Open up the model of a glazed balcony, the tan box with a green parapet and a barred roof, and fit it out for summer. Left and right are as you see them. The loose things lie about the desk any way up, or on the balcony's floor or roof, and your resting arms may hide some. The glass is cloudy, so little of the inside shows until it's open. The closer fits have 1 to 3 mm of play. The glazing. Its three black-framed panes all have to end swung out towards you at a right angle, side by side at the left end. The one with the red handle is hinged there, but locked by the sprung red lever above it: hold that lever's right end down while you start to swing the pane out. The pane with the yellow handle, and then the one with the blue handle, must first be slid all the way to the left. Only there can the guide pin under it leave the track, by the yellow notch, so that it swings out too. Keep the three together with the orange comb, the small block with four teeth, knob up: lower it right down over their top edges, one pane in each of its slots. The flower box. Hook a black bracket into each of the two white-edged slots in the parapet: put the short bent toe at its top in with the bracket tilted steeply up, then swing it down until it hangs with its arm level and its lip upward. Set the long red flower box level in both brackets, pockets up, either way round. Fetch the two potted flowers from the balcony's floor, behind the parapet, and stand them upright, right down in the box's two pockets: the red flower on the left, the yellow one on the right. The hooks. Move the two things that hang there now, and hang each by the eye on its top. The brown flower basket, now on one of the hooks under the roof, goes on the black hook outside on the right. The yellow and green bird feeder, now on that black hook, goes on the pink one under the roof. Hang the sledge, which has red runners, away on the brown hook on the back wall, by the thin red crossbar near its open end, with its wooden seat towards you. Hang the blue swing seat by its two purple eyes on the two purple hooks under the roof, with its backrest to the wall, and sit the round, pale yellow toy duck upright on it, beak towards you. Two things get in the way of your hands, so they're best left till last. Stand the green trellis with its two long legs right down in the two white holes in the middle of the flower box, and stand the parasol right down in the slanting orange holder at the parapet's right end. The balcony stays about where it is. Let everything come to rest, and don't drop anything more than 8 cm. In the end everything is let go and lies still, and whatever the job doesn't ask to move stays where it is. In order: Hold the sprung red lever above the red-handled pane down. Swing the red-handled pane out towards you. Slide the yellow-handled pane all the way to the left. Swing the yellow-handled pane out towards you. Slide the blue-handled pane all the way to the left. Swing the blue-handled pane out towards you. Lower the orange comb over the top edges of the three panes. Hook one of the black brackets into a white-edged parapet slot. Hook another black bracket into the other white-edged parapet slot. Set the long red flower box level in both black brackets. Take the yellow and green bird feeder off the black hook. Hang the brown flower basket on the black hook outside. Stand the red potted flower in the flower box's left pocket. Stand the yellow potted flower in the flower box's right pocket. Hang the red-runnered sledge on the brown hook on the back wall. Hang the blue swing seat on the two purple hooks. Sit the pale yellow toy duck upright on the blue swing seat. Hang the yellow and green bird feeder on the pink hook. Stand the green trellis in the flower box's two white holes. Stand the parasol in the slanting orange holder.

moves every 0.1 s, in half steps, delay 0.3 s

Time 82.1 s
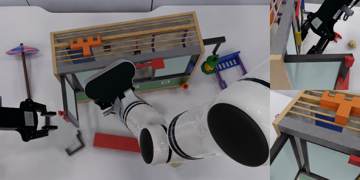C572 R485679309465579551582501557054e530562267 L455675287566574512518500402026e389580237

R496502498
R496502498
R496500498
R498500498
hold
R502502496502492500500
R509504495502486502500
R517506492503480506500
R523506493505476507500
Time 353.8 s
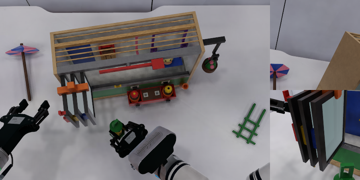C572 R490690287438558552569510571023e577611268 L445671296529550582594468487053e392587242

R522476555496528496490e476476517
R515478546500522498490e476480515
R513488544502522498490
R518492552504528496490
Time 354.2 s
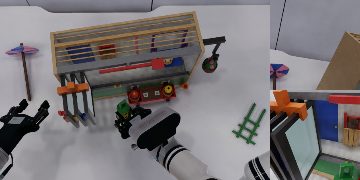C572 R495685298449562560581512557023e576606271 L445671296529550582594468487053e392587242

R514494540504520496490
R511504527504516496490
R515508532506520497490
R515508532506520497490
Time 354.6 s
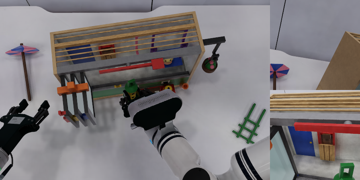C572 R499682308462561569590509542023e571605272 L445671296529550582594468487053e392587242

R504508515504510498490
R505508513506510499490
R507508513508512499490
R505508511506512499490
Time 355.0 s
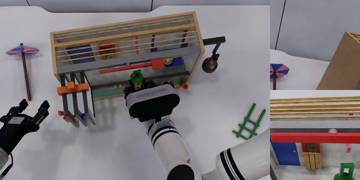C572 R503683315472559576595505531023e567608271 L445671296529550582594468487053e392587242

R503508506506510499490
R501506506504508500490
R499504506504506498490
R499500510506506499490
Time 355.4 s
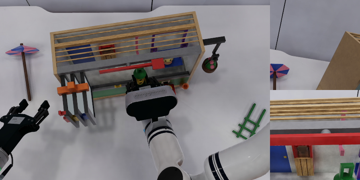C572 R504684318479555581597502523023e563611269 L445671296529550582594468487053e392587242

R497500510506506499490
R494500503
R494500499
R496500498
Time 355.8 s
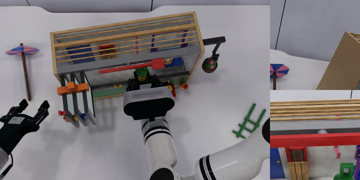C572 R505684321484552584598500518023e560614267 L445671296529550582594468487053e392587242

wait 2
R495500508
R494500513
R494500513
R496500514
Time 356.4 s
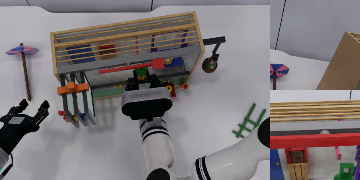C572 R505684321485551585598500517023e559614267 L445671296529550582594468487053e392587242

R498500516
R498500518
R499500512
R499500506
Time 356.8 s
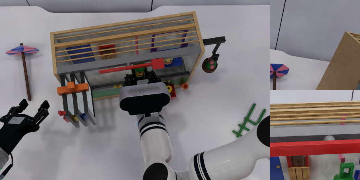C572 R504685324485551585598500517023e558614267 L445671296529550582594468487053e392587242

hold
hold
hold
R499500506
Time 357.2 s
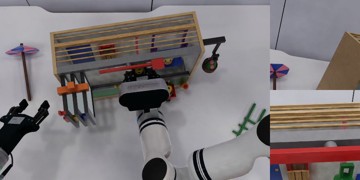C572 R504685326485551585598500517023e558613268 L445671296529550582594468487053e392587242

R499498510
R501498510
R501500508
R501500508
R499498508
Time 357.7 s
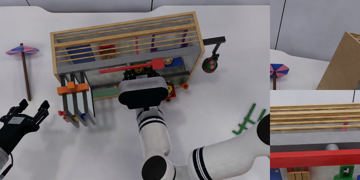C572 R503685327485551585598500518023e558613268 L445671296529550582594468487053e392587242

R499498508
R499500508
R501500510
R501500510
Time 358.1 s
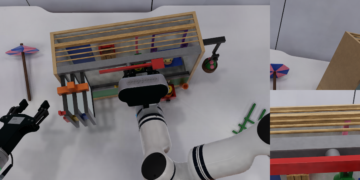C572 R503685328485551585598500518023e558613268 L445671296529550582594468487053e392587242

R499500512
R498500514
R499500510
R500506504
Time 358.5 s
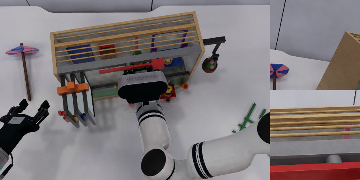C572 R503685330485551585598500517023e558612268 L445671296529550582594468487053e392587242

R500510502
R498512498
R496512496
R498510498
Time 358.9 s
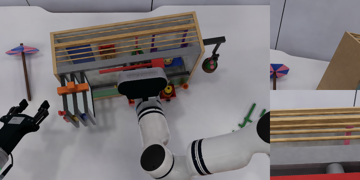C572 R503685332485551585599500517023e557612268 L445671296529550582594468487053e392587242

R498508498
R498506496
R498504496
R498504498
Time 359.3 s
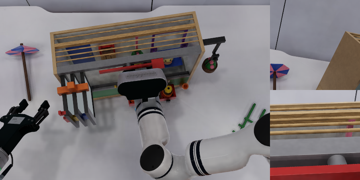C572 R503687332485551585598500517023e557613268 L445671296529550582594468487053e392587242

R500504498
R498504496
R498502496e496494504
R500502496e496492504
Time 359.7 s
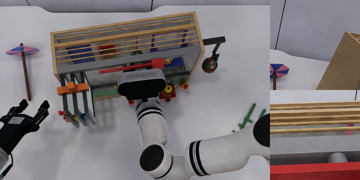C572 R503687332485550585598500517023e557613267 L445671296529550582594468487053e392587242

R500500500
R500500500
hold
hold
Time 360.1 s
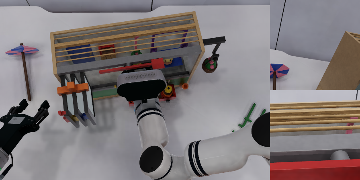C572 R502687331485550585598500518023e556613268 L445671296529550582594468487053e392587242

hold
R498500500500500500522
R498500500500500500522
R500498500502500500517
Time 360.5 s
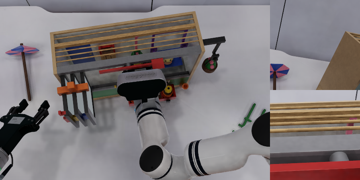C572 R502687331485551585598500517023e556613268 L445671296529550582594468487053e392587242

R500496502
hold
hold
hold
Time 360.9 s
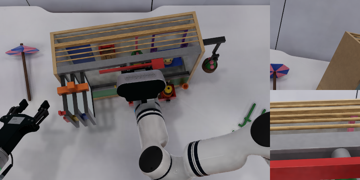C572 R502687331485551585598500517044e556612268 L445671296529550582594468487053e392587242

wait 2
R502496496
R503494490
R504490482
R506486479
R519490470498502502500
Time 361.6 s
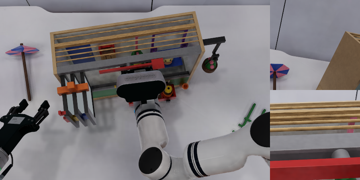C572 R502687330485550585598500517044e556613268 L445671296529550582594468487053e392587242

R532494465498504504500
R554500470496508504500
R567504477493510505500
R578506485493514505500
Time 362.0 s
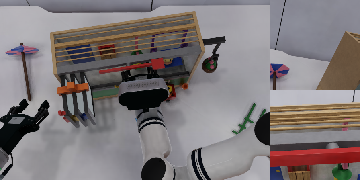C572 R504684325485551585599501517044e558612268 L445671296529550582594468487053e392587242

R580508487493514505500
R576508486494512503500e544488505
R576510484494514503505e540488502
R576508484494516503505
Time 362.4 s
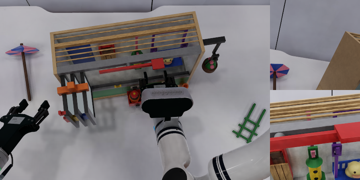C572 R516685320489554583599506510044e566613268 L445671296529550582594468487053e392587242

R577512480494516501500
R575516476494516499500
R572520472494516499500
R570520470494516501500
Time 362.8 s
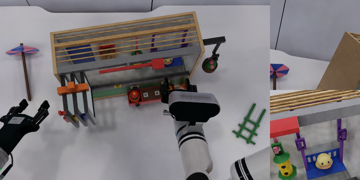C572 R530687316495558581600509500048e574612268 L445671296529550582594468487053e392587242

R568522467496516500500
R568526465496516498500
R563528463494516497500
R561528461496518498505
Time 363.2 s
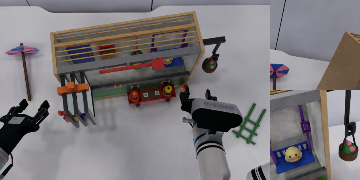C572 R544691310503561579599510488048e581613265 L445671296529550582594468487053e392587242

R561530461498518496505
R557532456496518496500
R555532456498518496500
R555532456500518496500
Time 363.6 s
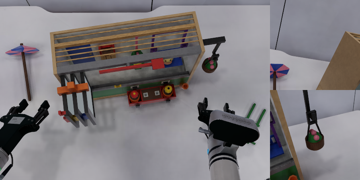C572 R556697303514562577597507476051e585617260 L445671296529550582594468487053e392587242

R552534453500518496500e495528471
R529522471498512496500e494516485
R523518476500510496500
R527520475502512496500
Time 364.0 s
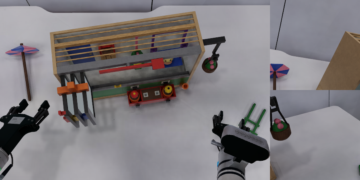C572 R568703295525562574593505464052e586623254 L445671296529550582594468487053e392587242

R532524469501512494500
R523520476502510496500
R518516480502508498500
R510510487
